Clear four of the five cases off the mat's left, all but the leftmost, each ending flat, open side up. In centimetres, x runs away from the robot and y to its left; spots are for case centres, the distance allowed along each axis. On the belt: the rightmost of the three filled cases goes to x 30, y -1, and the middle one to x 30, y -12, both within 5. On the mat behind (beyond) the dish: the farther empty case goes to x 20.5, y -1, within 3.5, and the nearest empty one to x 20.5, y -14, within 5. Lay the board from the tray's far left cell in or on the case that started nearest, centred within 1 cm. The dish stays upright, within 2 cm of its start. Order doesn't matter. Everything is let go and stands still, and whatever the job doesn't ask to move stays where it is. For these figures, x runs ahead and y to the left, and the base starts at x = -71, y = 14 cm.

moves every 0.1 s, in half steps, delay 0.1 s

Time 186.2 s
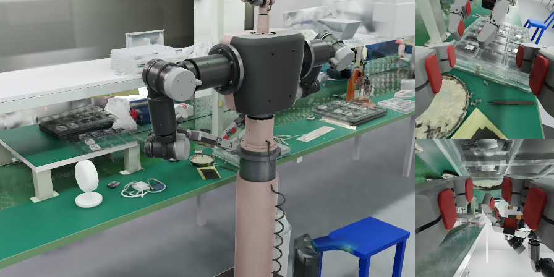C520 R521700779428549451557499418049e613631777 L518695759560543567577490438106e455647629 E500554

hold
hold
hold
hold
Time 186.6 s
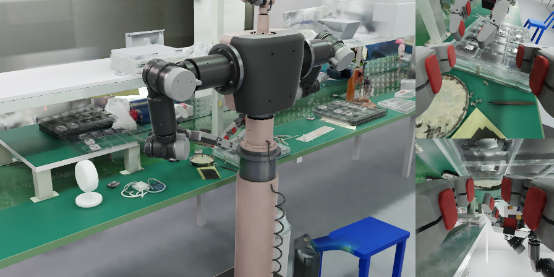C520 R521700779428549451557499418050e613631777 L518695759560543567577490438106e455647629 E500554

R500500500500500500505
hold
hold
R500498500500500500505
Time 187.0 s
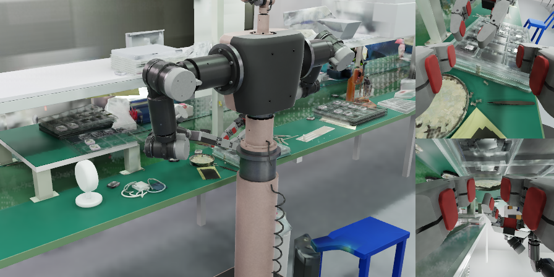C520 R521700779428549450557499418053e613631777 L518695759560543567577490438106e455647629 E500554

hold
hold
hold
R500500500500500500505
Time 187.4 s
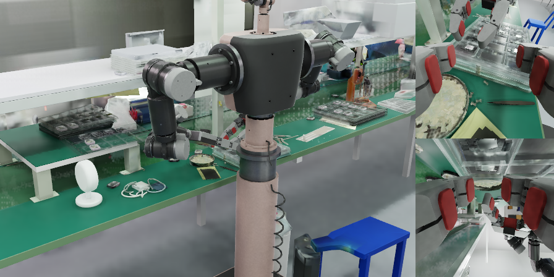C520 R521700779428549451557499418054e613631777 L518695759560543567577490438106e455647629 E500554

hold
hold
R500500500500500500506
hold
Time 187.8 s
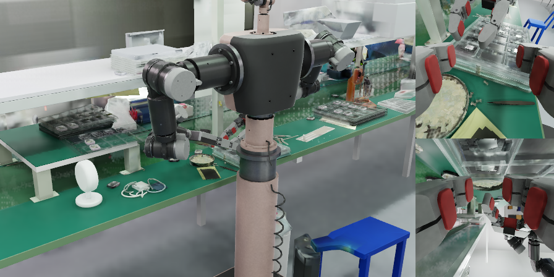C520 R521700779428549451557499418054e613631777 L518695759560543567577490438106e455647629 E500554

hold
hold
hold
hold
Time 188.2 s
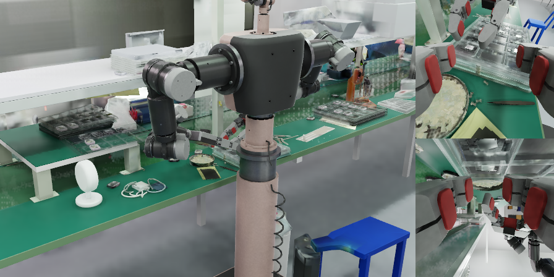C520 R521700779428549451557499418052e613631777 L518695759560543567577490438106e455647629 E500554

hold
R500498500500500500505
hold
hold
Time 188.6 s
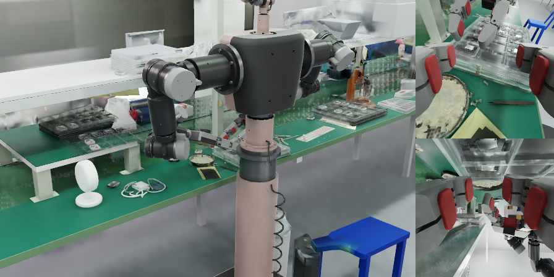C520 R521700779428549451557499418050e613631777 L518695759560543567577490438106e455647629 E500554

hold
hold
hold
hold
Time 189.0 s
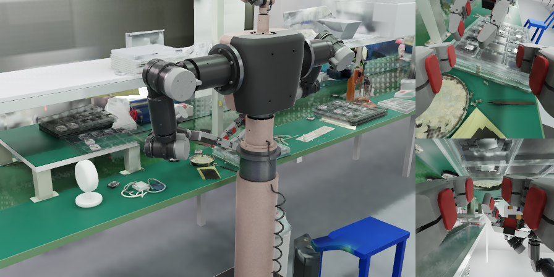C520 R521700779428549451557499418049e613631777 L518695759560543567577490438106e455647629 E500554

R501500498500500500506
hold
hold
hold
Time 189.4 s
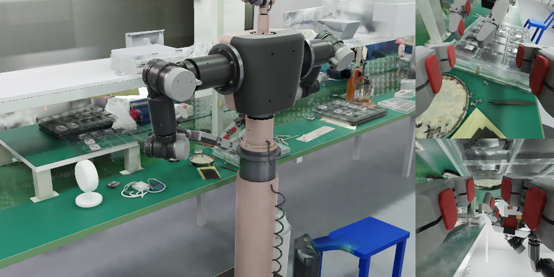C520 R521699780428549451557500418051e613631776 L518695759560543567577490438106e455647629 E500554

R500500500500500500505
hold
hold
R500500500500500500505
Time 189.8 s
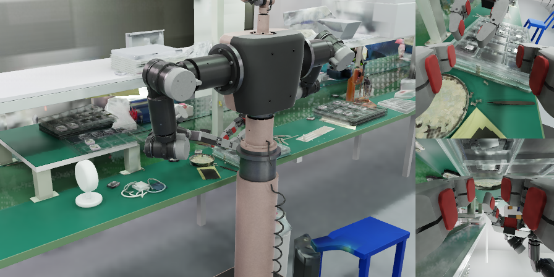C520 R521699780428549451557500418055e613631776 L518695759560543567577490438106e455647629 E500554

hold
hold
R500502503500500500506 L515506510
R502502504500500500507 L533512522
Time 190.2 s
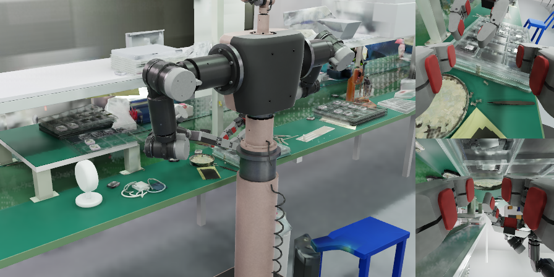C520 R521700779428549450557499418057e613631777 L518696759560544567578489438106e456646631 E500554

R503504503 L540512527
R502506501 L540512527
R500506500 L533518522
R500506500 L527524517
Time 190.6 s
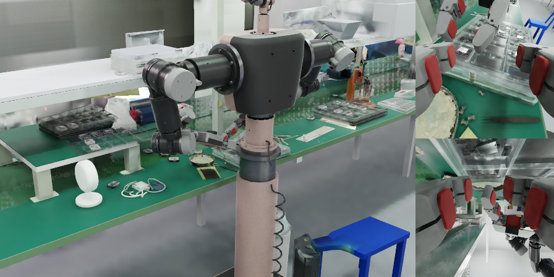C520 R521701780428549450556499417053e613630777 L526699766560543568578490438106e460645636 E500554

L515518510
L505512504e491490514
L503510503e490492512
L505506504
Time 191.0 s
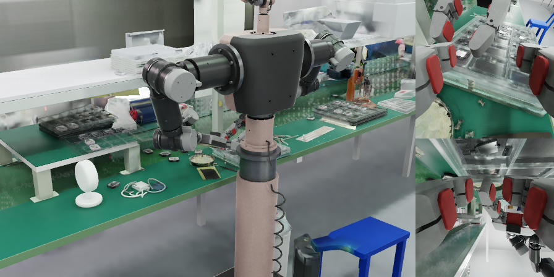C520 R521701780428549450556499417053e613629778 L528701768560542568578492437106e461643639 E500554

L507504504
L507504504
L504504501
R500500500500500500505
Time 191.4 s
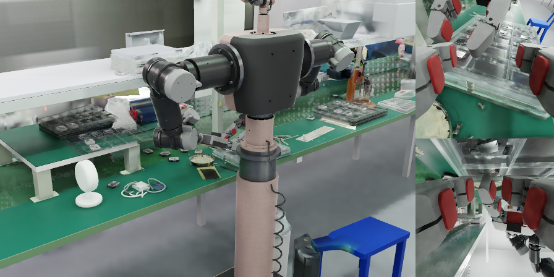C520 R521701780428549450557499418057e612629778 L529702769559542568578492438106e461642641 E500554

hold
hold
hold
R500498500500500500505
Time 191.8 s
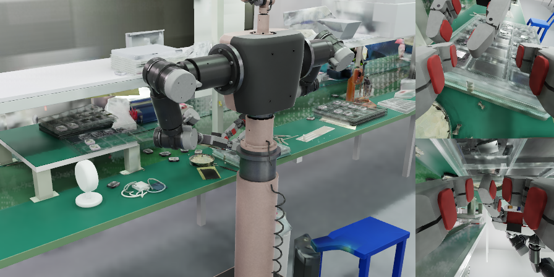C520 R521701780428549450557499418057e612629778 L529702769559542568578492438106e461642641 E500554

hold
hold
R500500500500500500506
hold
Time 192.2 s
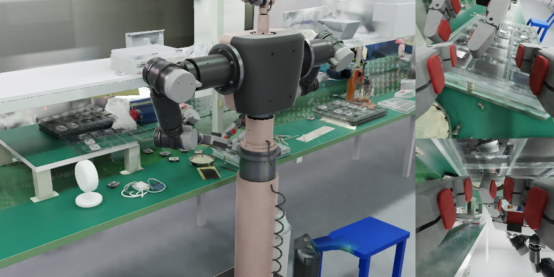C520 R521701780428549450557499418057e612629778 L529702769559542568578492438106e461642641 E500554

hold
hold
hold
hold
